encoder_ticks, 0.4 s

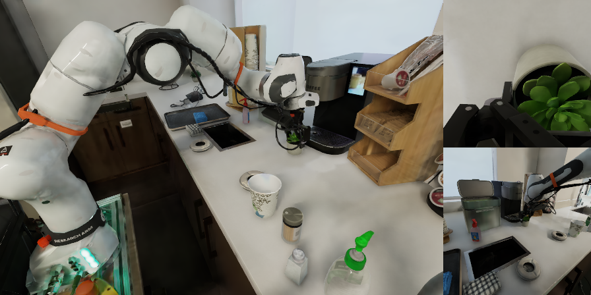R joints -5 44 10 -81 -11 135 9, 772 35 41, 16 -1 -99, 2 100 -1, 71. Camera 202 -547 484, 34 80 -49, 90 -43 -9
1991,2550,2164,1132,1917,3578,2150,71

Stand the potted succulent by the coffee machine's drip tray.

1990,2556,2165,1138,1918,3581,2148,31
